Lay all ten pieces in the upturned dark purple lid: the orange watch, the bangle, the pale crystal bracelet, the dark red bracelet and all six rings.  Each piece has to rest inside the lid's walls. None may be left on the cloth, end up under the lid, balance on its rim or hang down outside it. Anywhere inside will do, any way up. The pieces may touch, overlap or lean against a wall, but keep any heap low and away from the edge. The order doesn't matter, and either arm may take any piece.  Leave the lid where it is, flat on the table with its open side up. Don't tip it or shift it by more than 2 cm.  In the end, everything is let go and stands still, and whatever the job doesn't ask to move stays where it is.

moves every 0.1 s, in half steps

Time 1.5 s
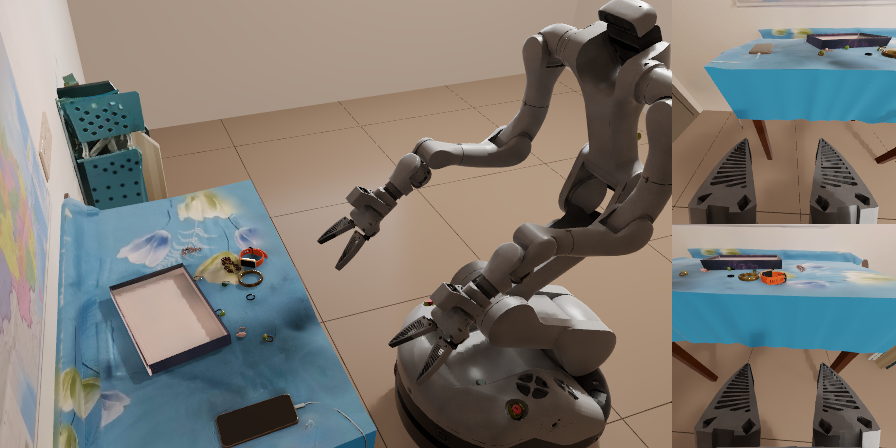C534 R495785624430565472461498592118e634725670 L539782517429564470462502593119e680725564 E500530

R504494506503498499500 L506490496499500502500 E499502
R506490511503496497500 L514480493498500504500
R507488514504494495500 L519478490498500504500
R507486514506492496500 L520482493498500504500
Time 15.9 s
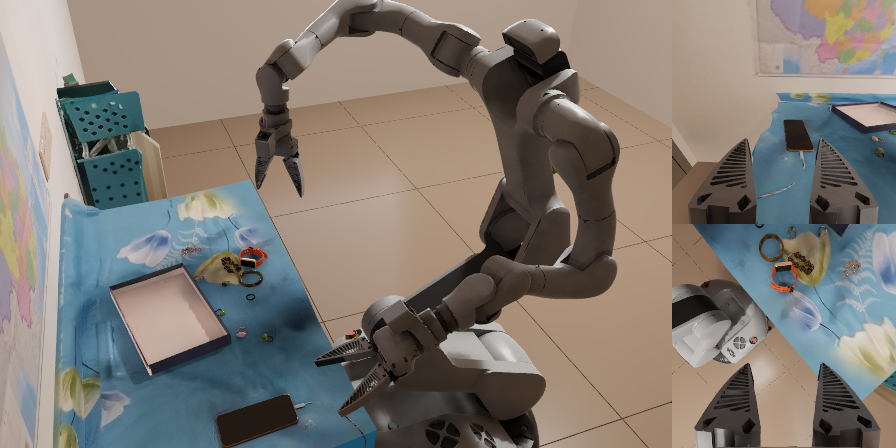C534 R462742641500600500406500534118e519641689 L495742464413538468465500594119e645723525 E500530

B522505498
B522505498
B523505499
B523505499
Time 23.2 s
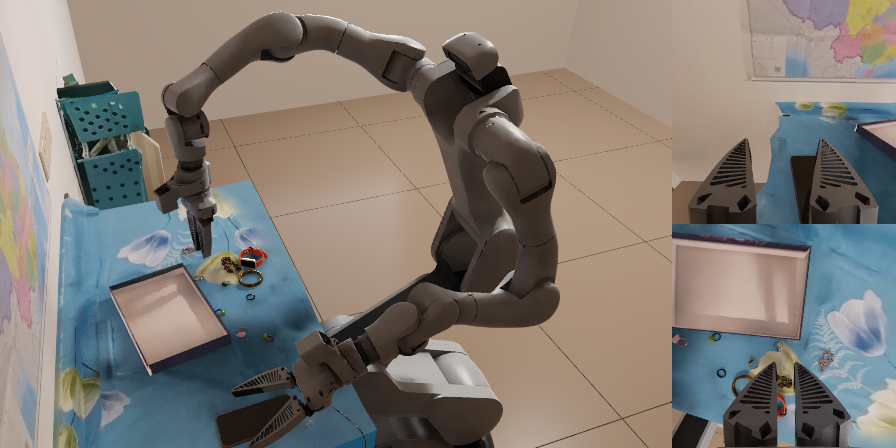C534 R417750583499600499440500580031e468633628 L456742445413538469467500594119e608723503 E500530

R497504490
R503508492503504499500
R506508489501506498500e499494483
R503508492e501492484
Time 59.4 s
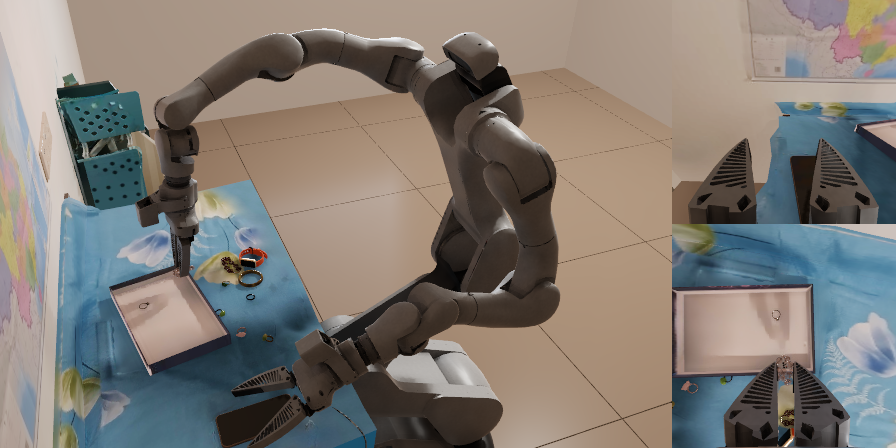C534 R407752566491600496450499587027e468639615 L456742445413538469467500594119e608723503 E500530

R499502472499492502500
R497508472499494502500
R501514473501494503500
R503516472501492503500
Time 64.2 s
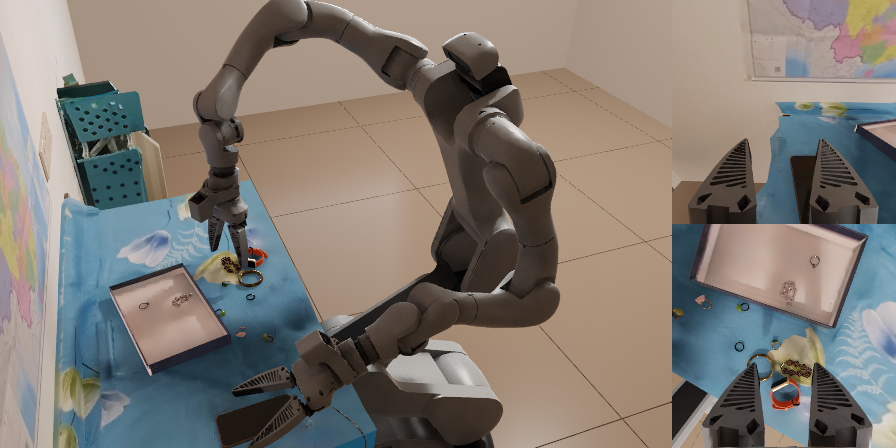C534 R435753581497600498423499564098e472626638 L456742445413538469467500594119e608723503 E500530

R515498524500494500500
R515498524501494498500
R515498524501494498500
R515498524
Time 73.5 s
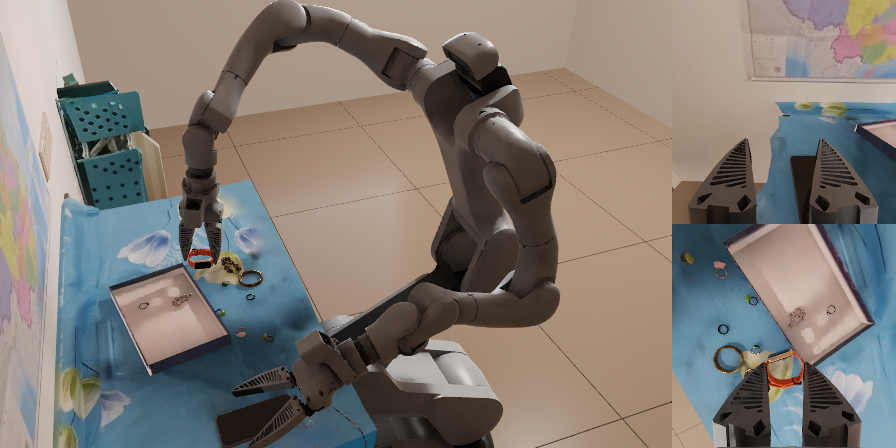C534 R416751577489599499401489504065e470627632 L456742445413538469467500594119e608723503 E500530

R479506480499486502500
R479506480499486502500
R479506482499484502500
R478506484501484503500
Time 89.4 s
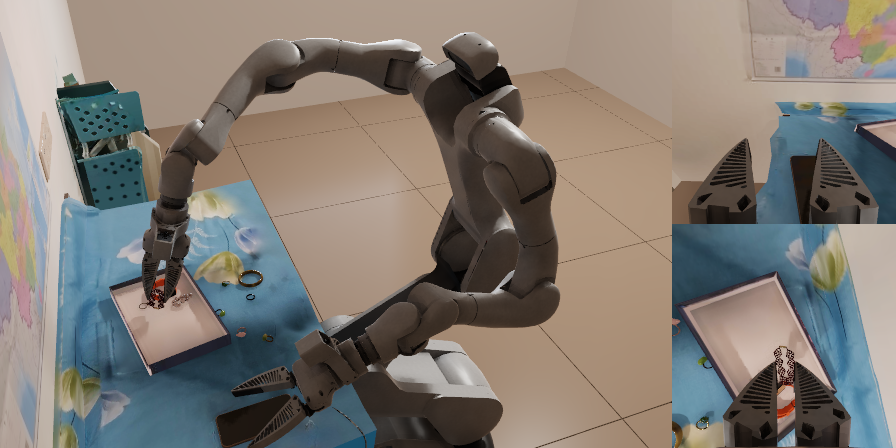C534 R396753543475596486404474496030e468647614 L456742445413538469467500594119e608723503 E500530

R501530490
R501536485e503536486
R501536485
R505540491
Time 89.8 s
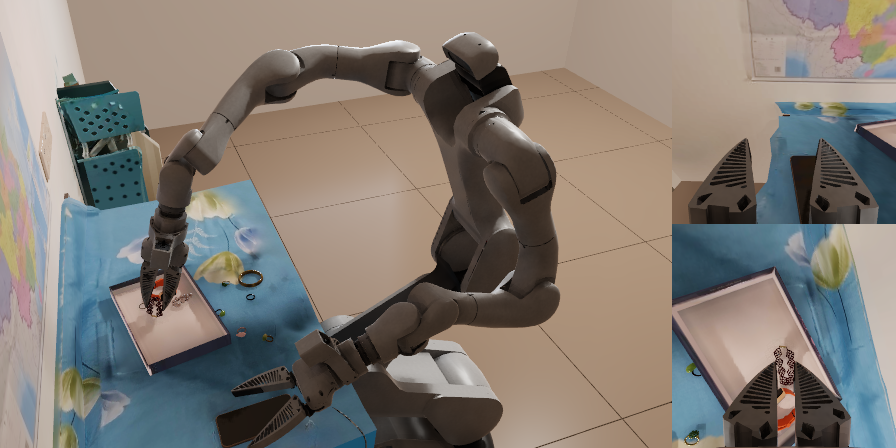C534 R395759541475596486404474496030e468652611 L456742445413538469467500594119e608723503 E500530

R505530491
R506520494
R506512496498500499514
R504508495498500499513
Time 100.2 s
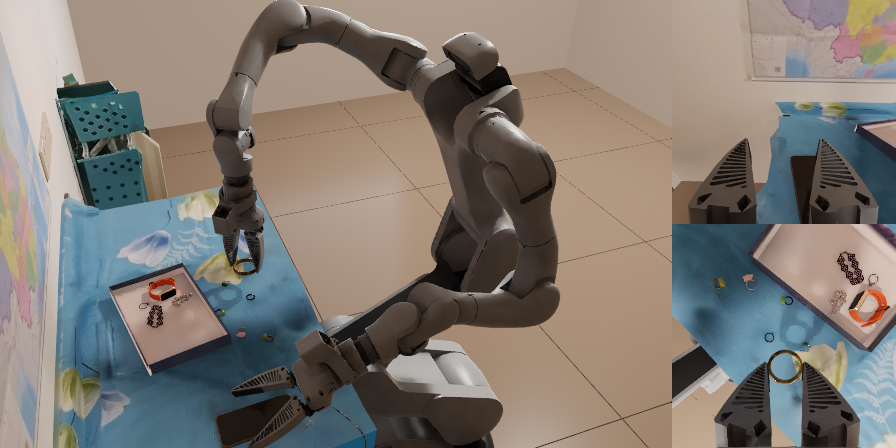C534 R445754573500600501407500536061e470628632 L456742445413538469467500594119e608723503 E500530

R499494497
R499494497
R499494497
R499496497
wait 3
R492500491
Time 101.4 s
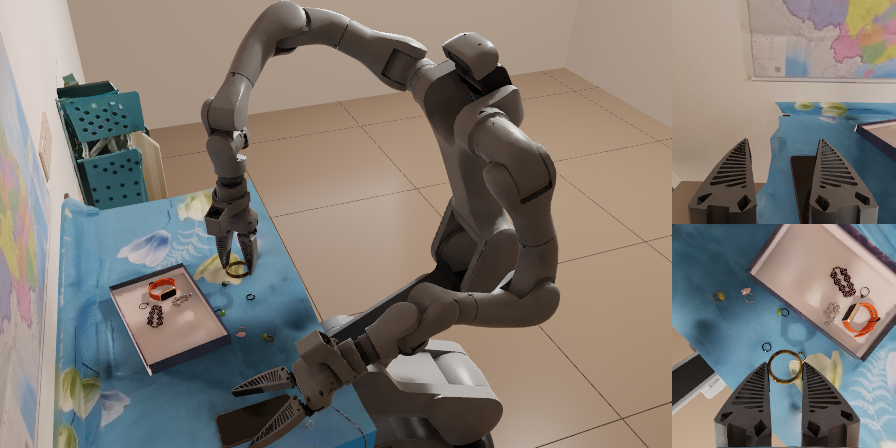C534 R441752568499600499407499537061e469628629 L456742445413538469467500594119e608723503 E500530

R482506477
R489506483
R488506485
R485504482499500502500e500496481
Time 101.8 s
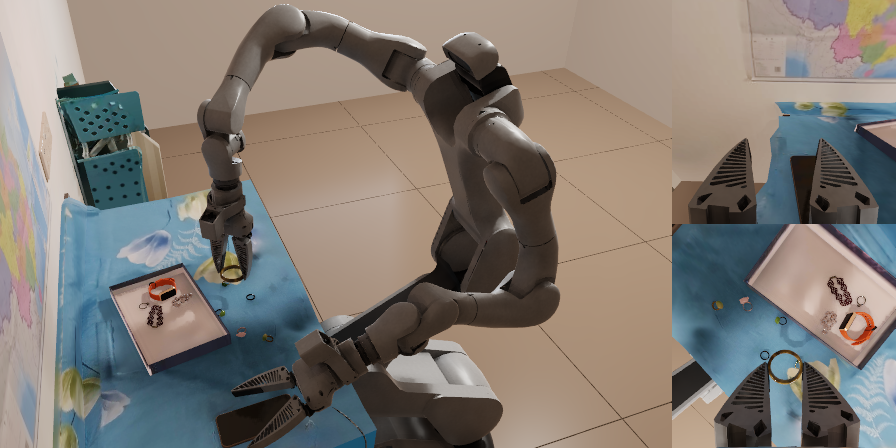C534 R438752564498600498407499537061e469629626 L456742445413538469467500594119e608723503 E500530

R480504478e499496478
R479502476497500503500
R477504475
R481506476499498504500
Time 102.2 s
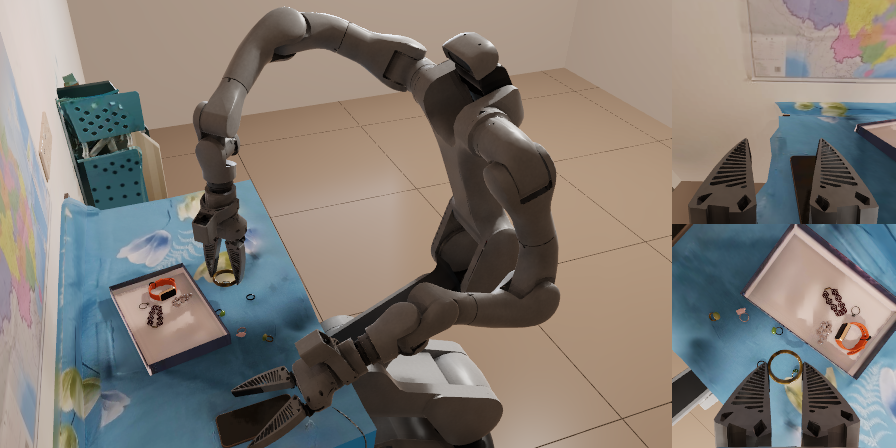C534 R435752560496600497408498538061e469629622 L456742445413538469467500594119e608723503 E500530

R481506476
R484506480
R486506480499500502500
R484506480
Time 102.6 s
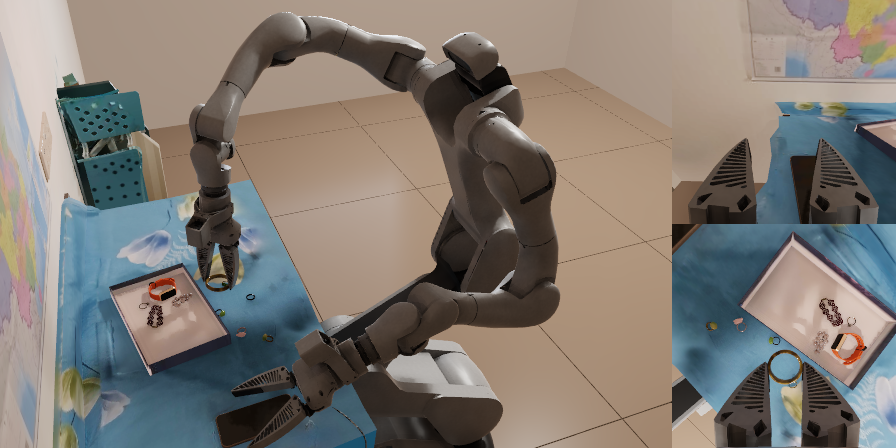C534 R431752555495600496407497538061e469631618 L456742445413538469467500594119e608723503 E500530

R482506479499500504500
R482506479
R482506477
R482506477499500502500
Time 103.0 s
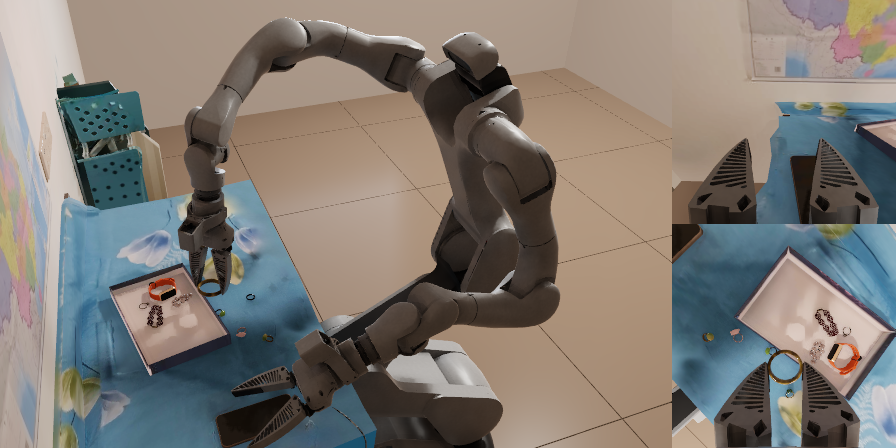C534 R427752550493600495408495538061e469633613 L456742445413538469467500594119e608723503 E500530

R482506477499500504500
R486506480
R484508480499498502500
R482510477497498503500
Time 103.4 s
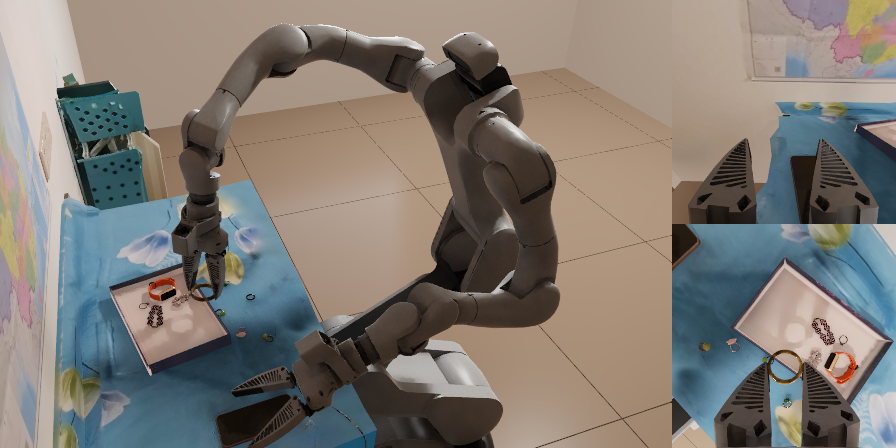C534 R423752546491599494408494538061e469635609 L456742445413538469467500594119e608723503 E500530

R482512477
R481512476
R482512477499500504500
R484514480e503512478
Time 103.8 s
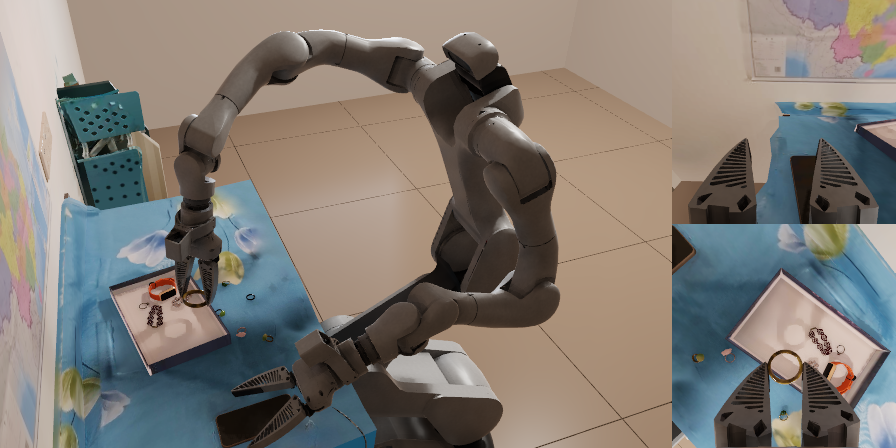C534 R419753541489599492408493539061e470638606 L456742445413538469467500594119e608723503 E500530

R485512476499500504500
R486510478
R490520486
R491530490
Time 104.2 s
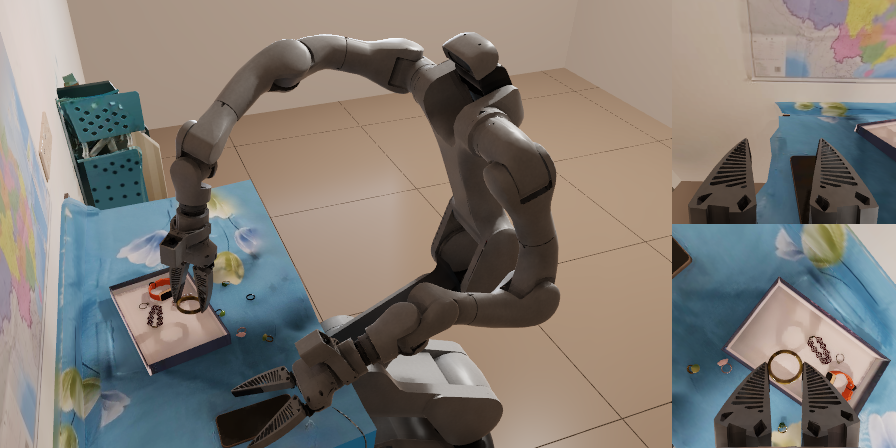C534 R417755537488599491408492539061e471641601 L456742445413538469467500594119e608723503 E500530

R492536491
R492536491
R492536491
R496528494
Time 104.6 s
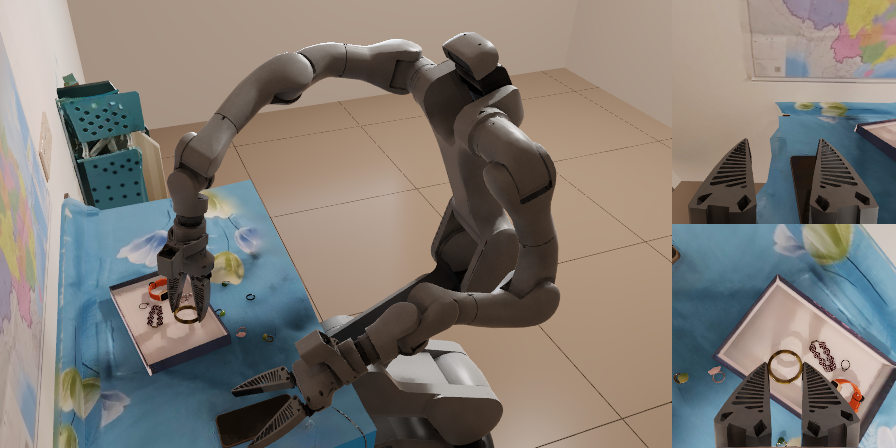C534 R415759535488599491408492539061e471646598 L456742445413538469467500594119e608723503 E500530

R499520497
R499516502
R499512504500498500514
R499510504500500500513
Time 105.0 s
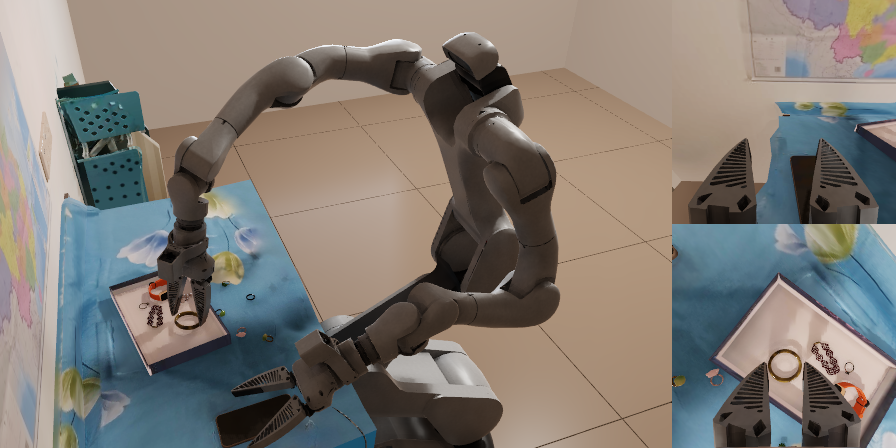C534 R415761535488599491408492539064e472647597 L456742445413538469467500594119e608723503 E500530

R499508504500500500509
R499506504
R499506502
R502506501
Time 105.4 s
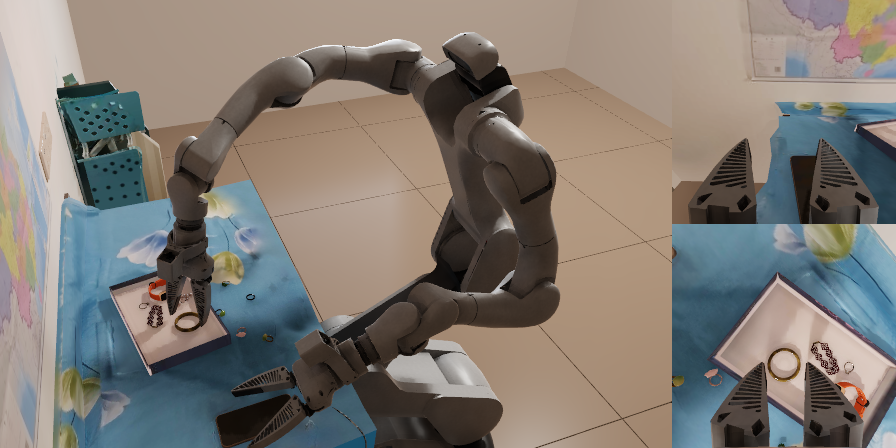C534 R415762535488599491408493539071e472647598 L456742445413538469467500594119e608723503 E500530

R505478510
R506448519
R505448523500500500495
R506468525503500499495
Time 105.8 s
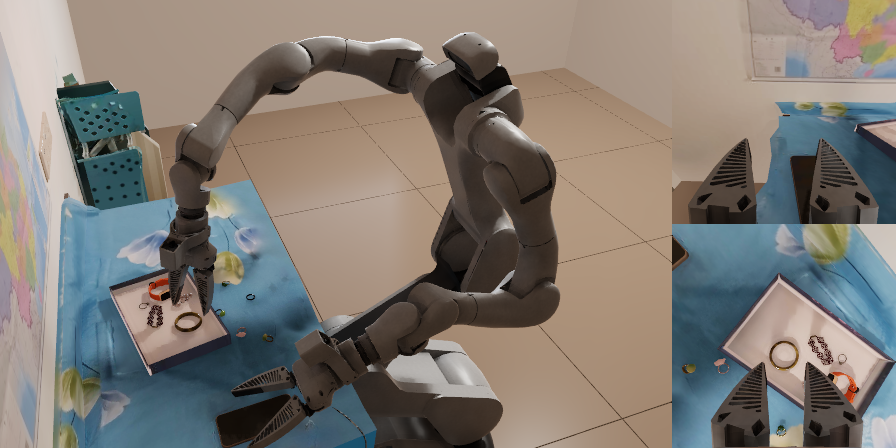C534 R417756539489599492408493538069e470641602 L456742445413538469467500594119e608723503 E500530

R510482527503502497490
R511484525501502496490
R509484529503500499490
R509484529503500499490
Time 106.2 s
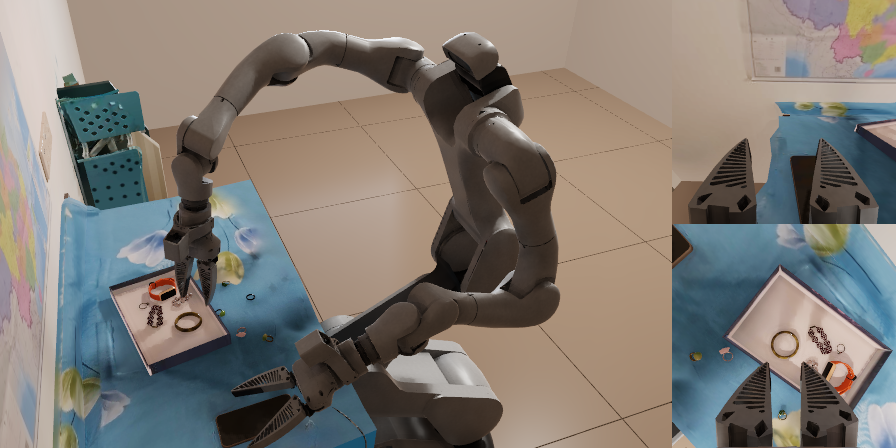C534 R420753543491599493408494538053e470637606 L456742445413538469467500594119e608723503 E500530

R506488521503502499490
R505492523503502499490
R510496527501500496490
R511496531501500496490
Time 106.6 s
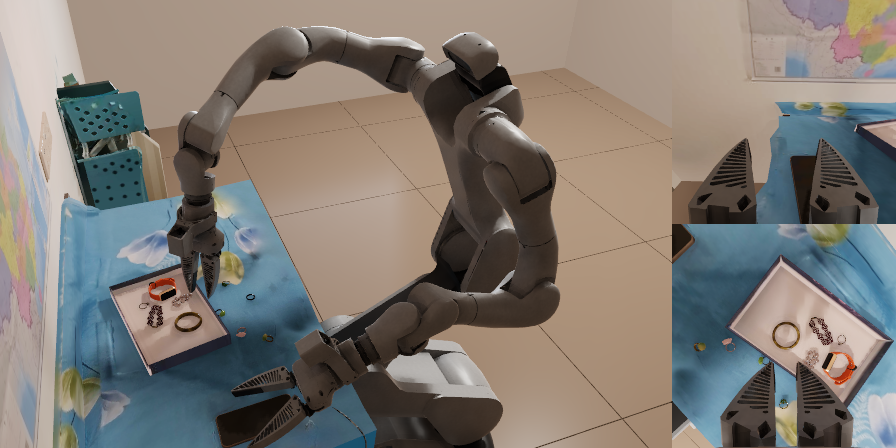C534 R422753547493600494408495538039e469635609 L456742445413538469467500594119e608723503 E500530

R507496530503502499493
R507496528
R511496529503500497500
R508496526
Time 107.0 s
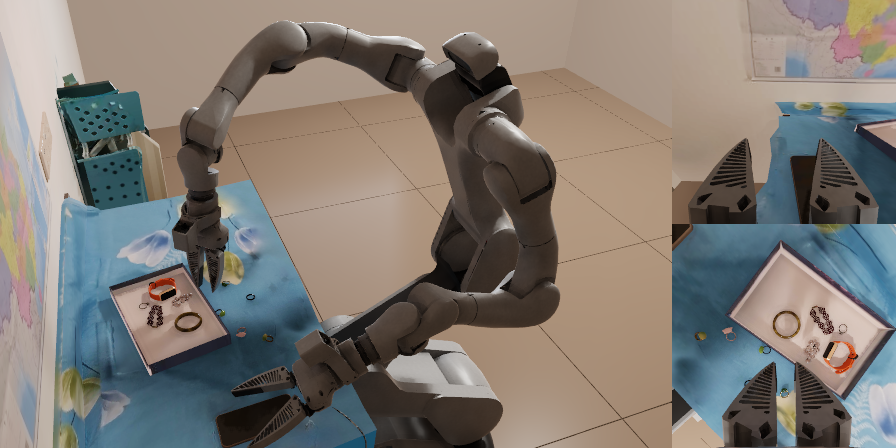C534 R425753553495600496408497539033e469633613 L456742445413538469467500594119e608723503 E500530

R507496528
R509496530503502499500
R510496527
R508496526501502496500
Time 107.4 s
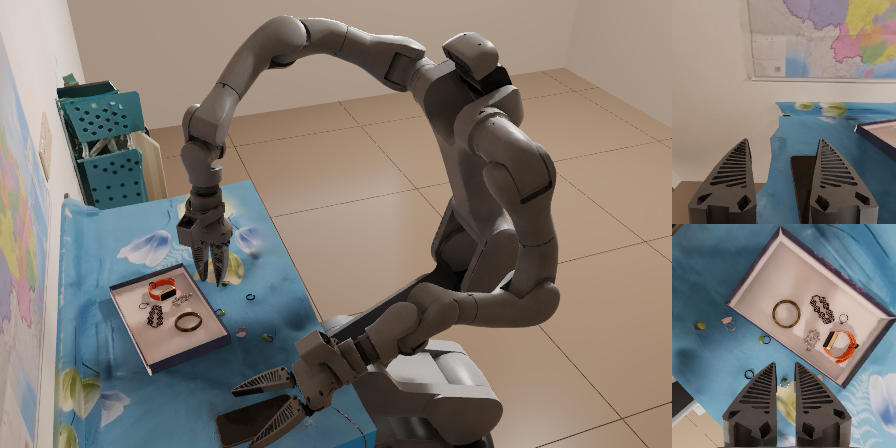C534 R427753558496600497408498539033e469632617 L456742445413538469467500594119e608723503 E500530

R509496524
R505496523
R506498521503500499500
R505498516e503484505
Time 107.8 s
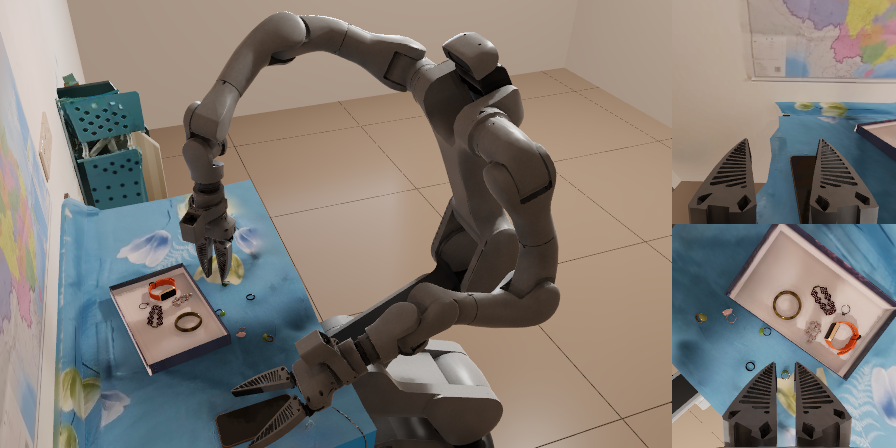C534 R429753562498600498408499539033e469631620 L456742445413538469467500594119e608723503 E500530

R503496516e503484503
R504494506
R504496508500500500500
R502496511
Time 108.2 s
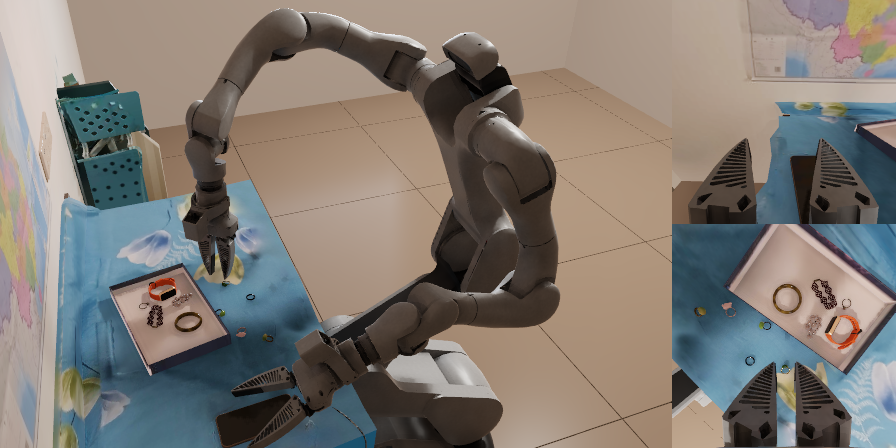C534 R430753565498600499408499539033e469628621 L456742445413538469467500594119e608723503 E500530

R502496511501500498500
R501496511
R499498510
R501498511
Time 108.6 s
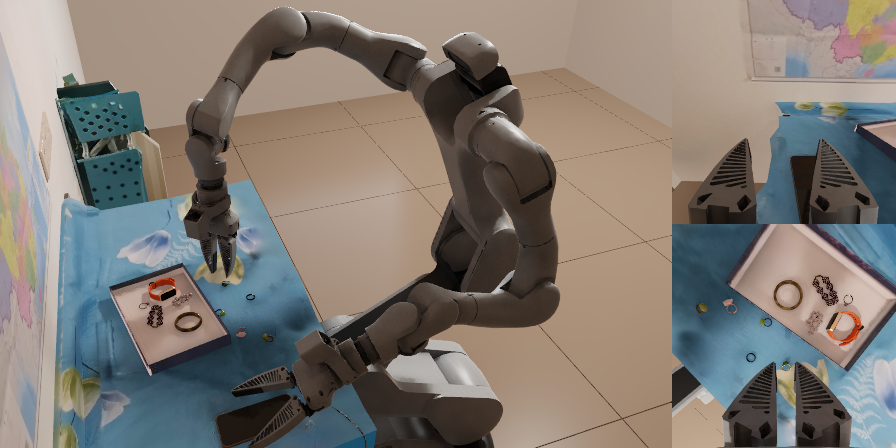C534 R431753566499600499408500539033e469628622 L456742445413538469467500594119e608723503 E500530

R500498513
R501496511502500501500
R501496509
R503496510503502499500
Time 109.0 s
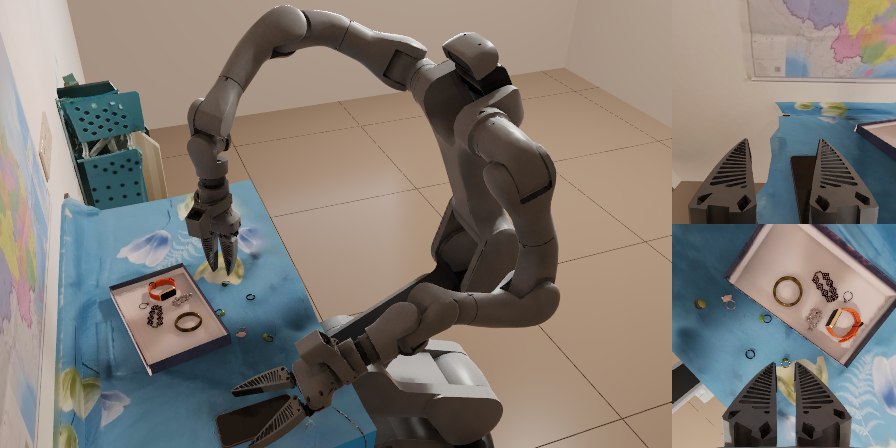C534 R432753568499600500408499539033e469628624 L456742445413538469467500594119e608723503 E500530

R502498511
R502498511
R503498510
R500496506
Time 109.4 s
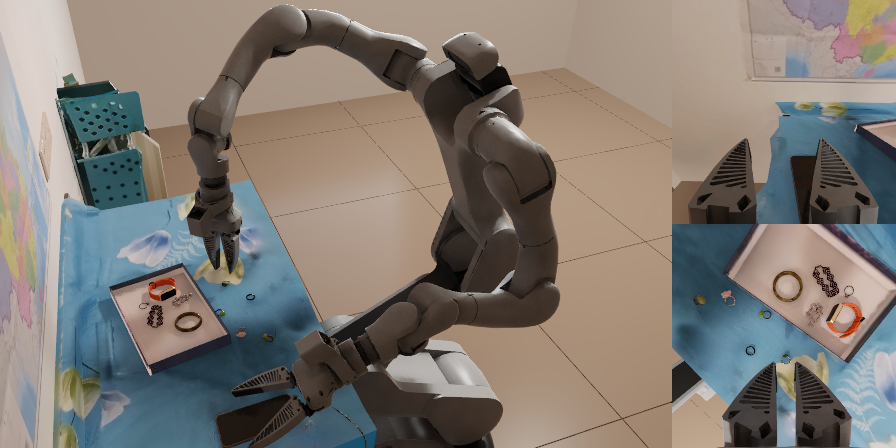C534 R432753570500600500408500540033e469627624 L456742445413538469467500594119e608723503 E500530

R499496502
hold
hold
hold
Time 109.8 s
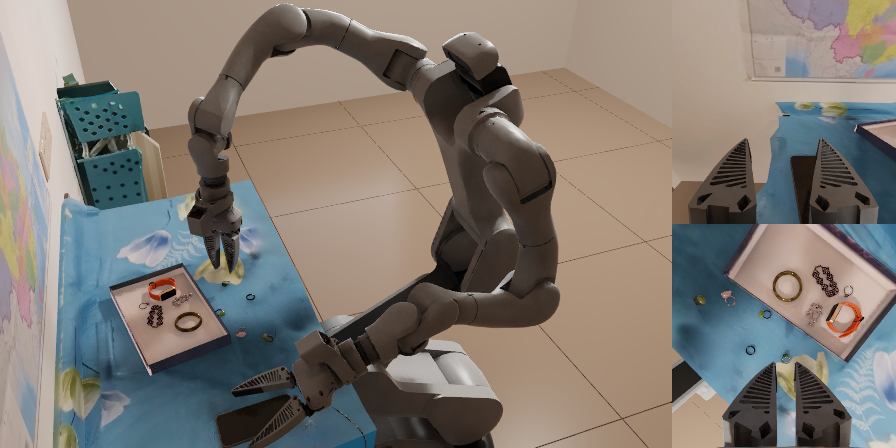C534 R432753570500600500408500540033e469627624 L456742445413538469467500594119e608723503 E500530

hold
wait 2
R499510502
R499520502
R500526500
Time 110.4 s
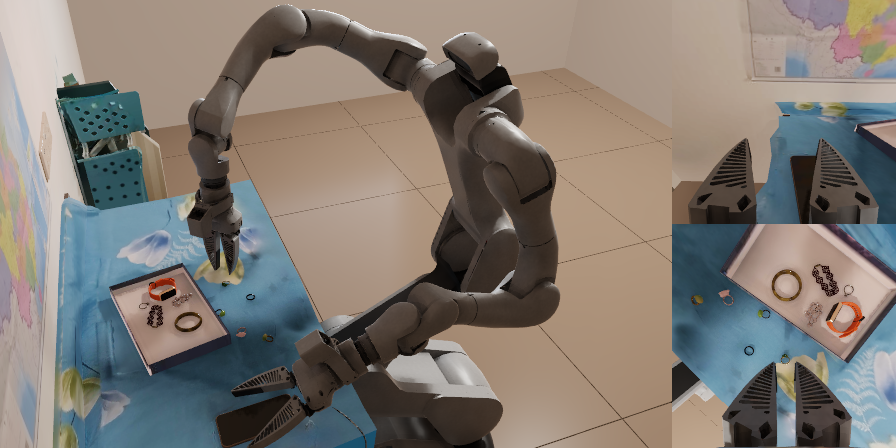C534 R432754571500600500408500540033e469628625 L456742445413538469467500594119e608723503 E500530

R500526500
R500524500
R500522500
R500516500
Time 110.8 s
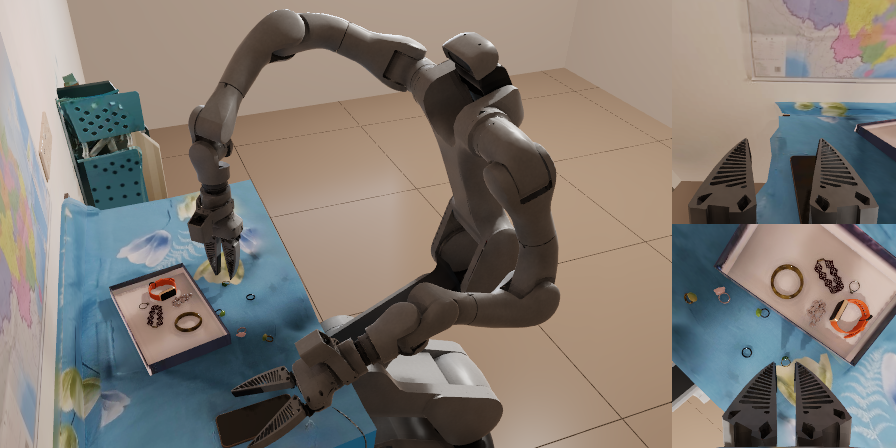C534 R432758570500600500408500540033e469630624 L456742445413538469467500594119e608723503 E500530

R500514500
R498514499
R498516499
R497516501
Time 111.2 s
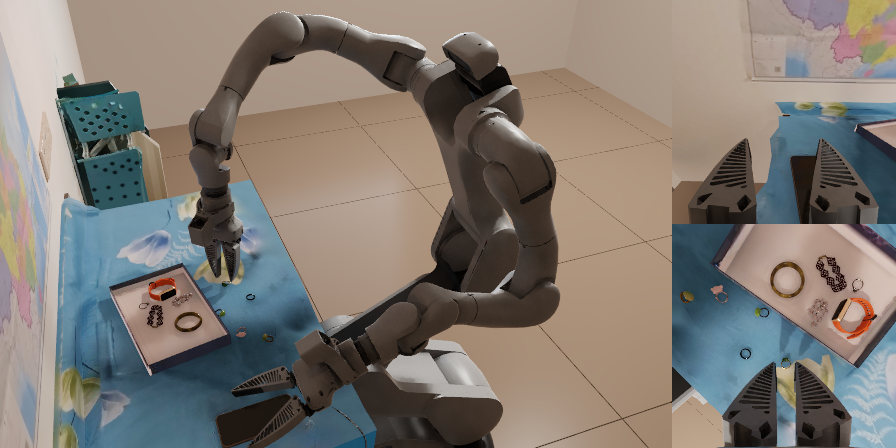C534 R432760570500600500408500540033e469631624 L456742445413538469467500594119e608723503 E500530

R499514502
R499514502
R500514500
R500516500
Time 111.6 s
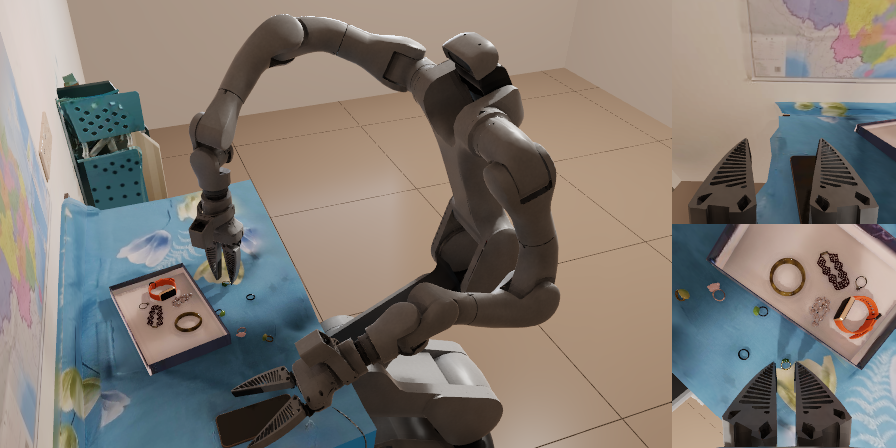C534 R432762570500600500408500540033e468632624 L456742445413538469467500594119e608723503 E500530

R498512499
R497510501
R497512501
R500514500
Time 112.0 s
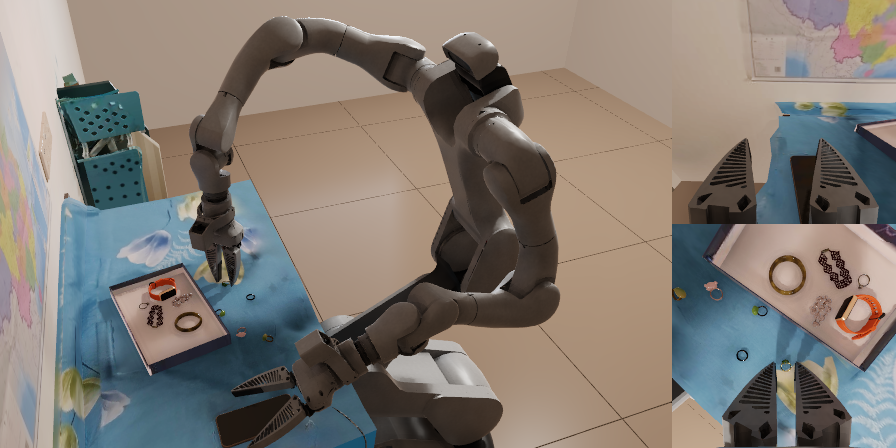C534 R432763570500600500408500540033e468633624 L456742445413538469467500594119e608723503 E500530

R498512499
R498510499
R500510500
R500508500
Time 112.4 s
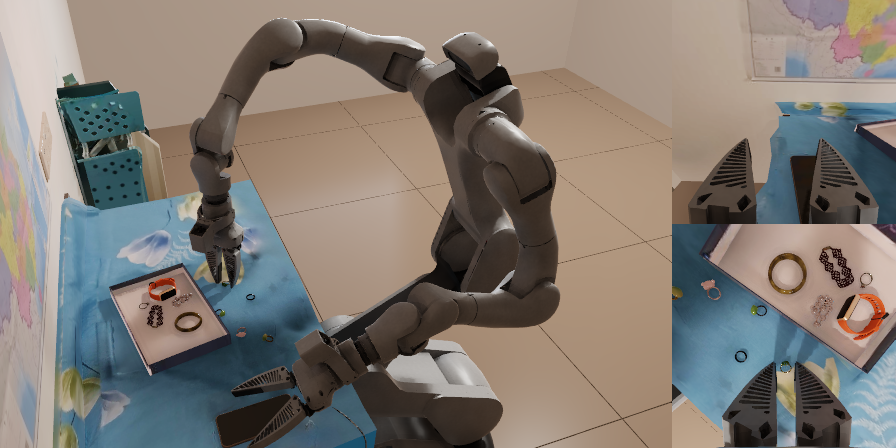C534 R432765570500600500408500540033e468634623 L456742445413538469467500594119e608723503 E500530

R499506502
R500504500
R500504500
R500504500
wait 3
R498502499500498500495
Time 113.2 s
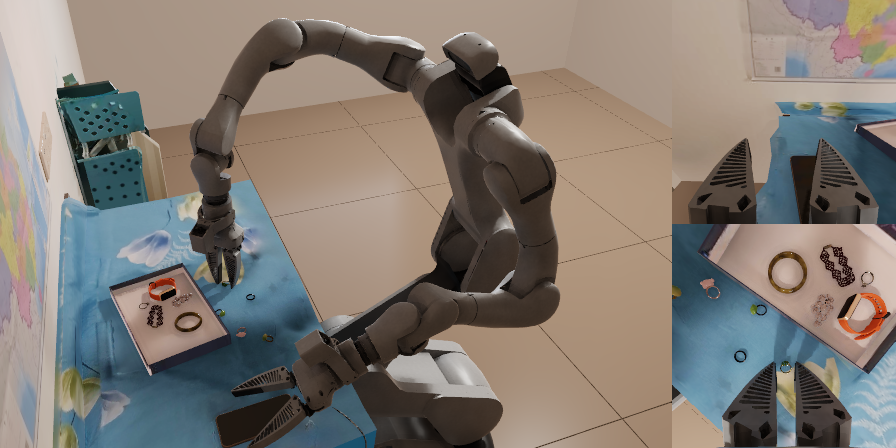C534 R432765570500600500408500540032e468634623 L456742445413538469467500594119e608723503 E500530

R498502499500498500495
R497502501500500500493
R497502501500500500493
R499502502500500500493
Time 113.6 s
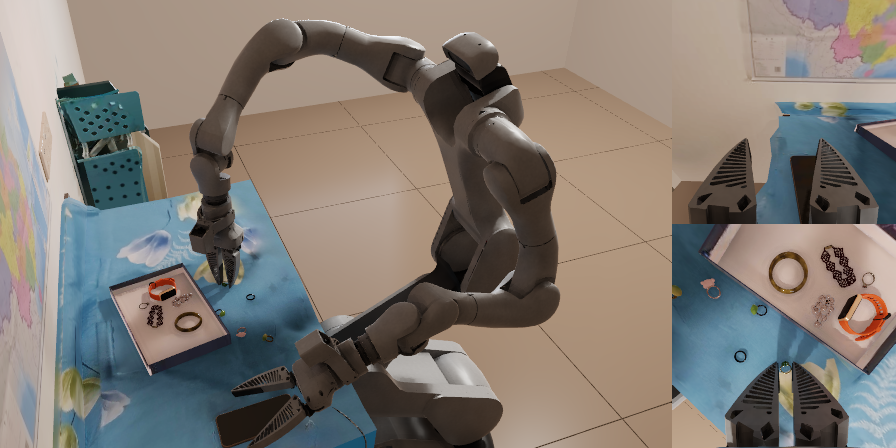C534 R432765570500600500408500540023e468635623 L456742445413538469467500594119e608723503 E500530

R500502500500500500493
R500502500500500500493
R500502500500500500493
R499502502500500500495
